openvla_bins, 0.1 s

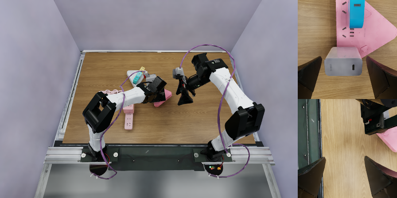R 150 -7 828, -77 44 47, 2 -72 70, 70. L 38 -4 999, 15 -10 98, 98 -14 -16, 82. Camera 940, 0 -48 -88

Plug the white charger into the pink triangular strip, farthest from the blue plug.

128 128 128 128 128 128 220 126 127 120 127 127 128 255
